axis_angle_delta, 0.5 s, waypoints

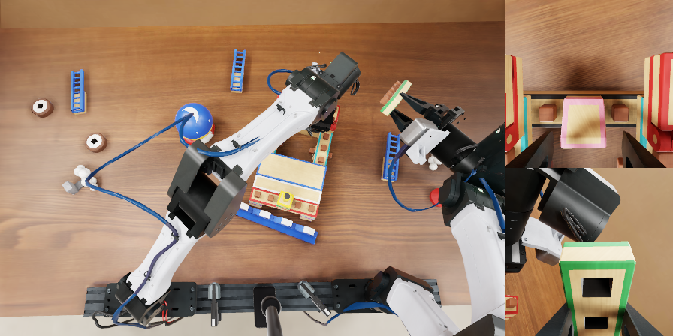R 345 -245 269, 80 59 -12, 43 -41 80, 31. L 410 -113 88, 33 -10 -94, -28 -96 1, 42. Camera 61 29 780, 30 -1 -95, -2 -100 0

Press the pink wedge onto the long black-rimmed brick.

right position: 0.0 0.0 0.0; gripper: 0.0
left position: 0.6 -0.1 -1.2; rotation: 0.69 0.72 -0.08 0.6; gripper: 4.3
